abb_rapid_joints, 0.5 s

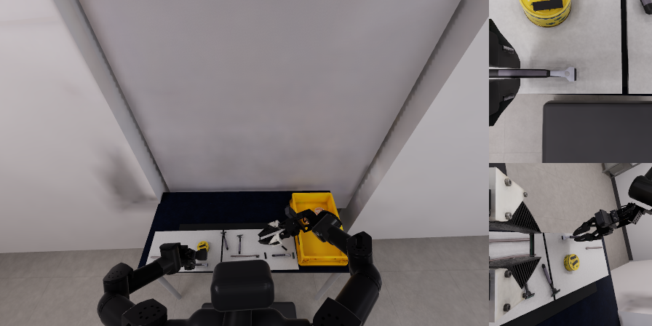R joints -70 -45 105 -65 -63 -8 59, 474 -83 242, -9 84 -54, 98 -3 -20, 38. L joints -46 54 -87 -87 3 27 -38, 404 309 43, 11 -13 -99, -99 -2 -11, 13. Camera -55 -47 1398, 69 4 -73, 2 -100 -4
T_ROB_R: MoveAbsJ [-70.4,-45.4,104.6,-65.2,-63.2,-8.2,59.4], vmax, fine, tool0;
T_ROB_R: g_MoveTo 37.6;
T_ROB_L: MoveAbsJ [-46.5,54.4,-86.6,-87.0,3.0,27.3,-38.4], vmax, fine, tool0;
T_ROB_L: g_MoveTo 12.8;

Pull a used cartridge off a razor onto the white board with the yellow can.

T_ROB_R: g_MoveTo 0.0;
T_ROB_L: MoveAbsJ [-46.2,52.4,-86.8,-83.9,2.8,26.5,-38.9], vmax, fine, tool0;
T_ROB_L: g_MoveTo 0.0;
